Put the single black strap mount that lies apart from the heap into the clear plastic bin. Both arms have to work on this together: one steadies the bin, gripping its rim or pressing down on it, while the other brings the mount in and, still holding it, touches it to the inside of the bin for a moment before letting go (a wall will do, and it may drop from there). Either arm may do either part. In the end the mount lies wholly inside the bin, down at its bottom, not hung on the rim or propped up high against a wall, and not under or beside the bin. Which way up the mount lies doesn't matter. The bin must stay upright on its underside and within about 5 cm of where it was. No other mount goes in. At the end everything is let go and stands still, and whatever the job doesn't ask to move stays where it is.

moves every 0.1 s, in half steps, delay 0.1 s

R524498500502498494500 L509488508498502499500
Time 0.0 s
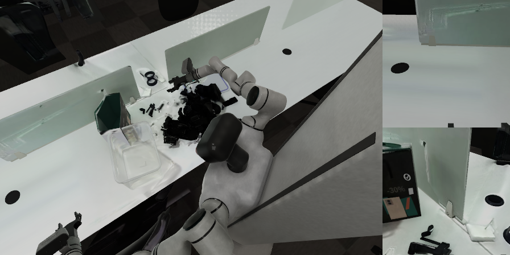C560 R467742463418557508509499600064e558681411 L369742279446557562577503564065e464684239

R548498501502496490500 L519476518495506497500
R588498507507492483500 L533466533492510494500
R609496508508490479500 L541458539489512492500
R627494510509488472500 L547448545487514494500
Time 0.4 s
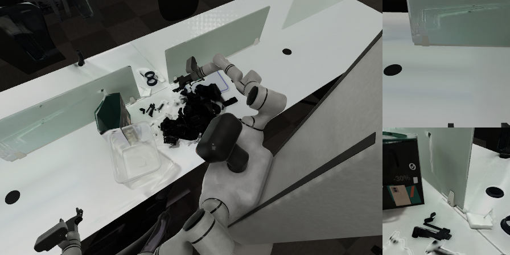C560 R478741462423563506504496600064e566680411 L373735284451561562579502561065e466685237

R635494509511488471500 L550444544486514493500
R638492511511488471500 L549446546486516493500
R640494509509488470500 L551446550486516493500
R638490508508488471500 L554452555486516493500
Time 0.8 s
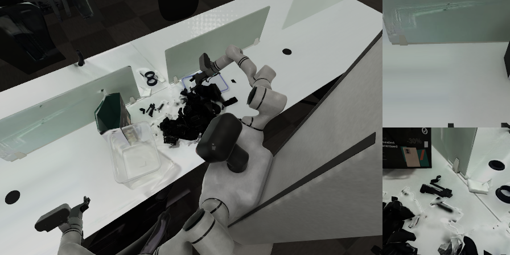C560 R504740463436577504494490599064e579674413 L384724294461569561585501552065e465684237

R638490508509488472500 L555456558486516493500
R638490508509488472500 L560468561486514493500
R636492507511488471500 L560474564487514494500
R635500509509488470500 L564486566489516492500
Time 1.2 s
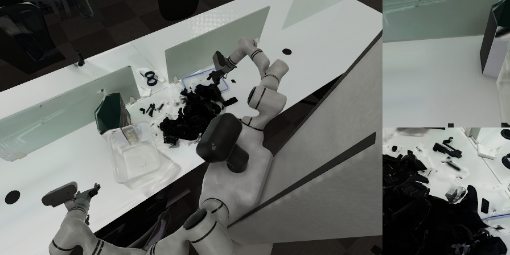C560 R535738465454589504481485597064e591666412 L398716308473578557590500543065e459679241

R638508508509486470500 L564492569489516492500
R634530508510488468500 L559494563490512493500
R627548506510488468500 L550496554492510494500
R598562502507490473500 L538498541492508497500
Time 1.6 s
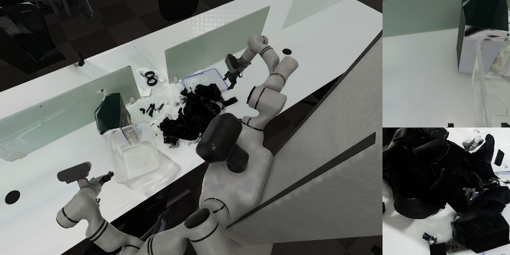C560 R558742466471596507469484594064e596662411 L408715318481582554593498536065e456678248

R575568501505492479500 L530498533495508497500
R549558500503494485500 L520498521497506498500
R539546500504496488500 L514500515
R523530502503496492500 L509500508
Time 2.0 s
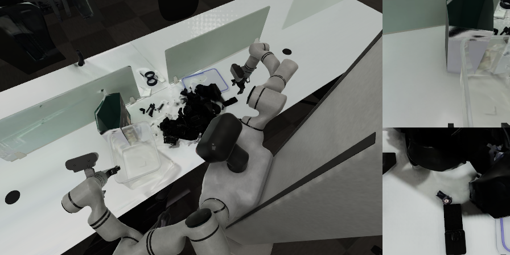C560 R572754466485598509461486591064e597665409 L413715324485584552595497532065e455676252

R516520499 L502500504
R507510500
R503504499
hold
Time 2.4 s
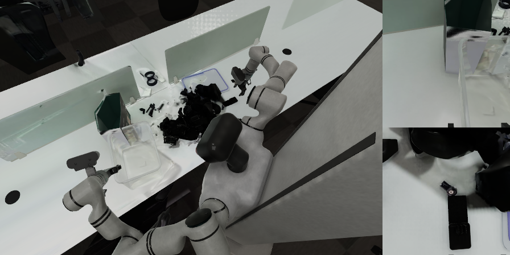C560 R575757466487599510460486590064e597666408 L414715325486585551595497532065e455676253

hold
R490518490498500499500
R479536481496500499500
R466550472492498502500
R466556472491500503500
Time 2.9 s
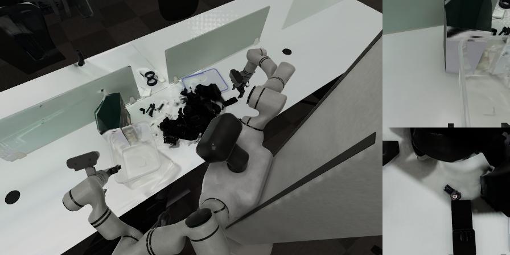C560 R572762464487599507460488591064e596668408 L414715325485585551595497532065e454676253

R475550480493500503500
R487542491
R494528498
R496520499
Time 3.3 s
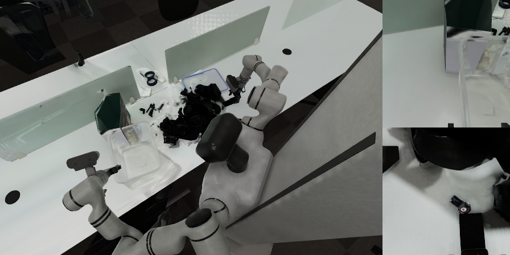C560 R568771461486599504460491591064e591673409 L414715325485585551595497532065e454676253

R497510501
R498504499
hold
hold
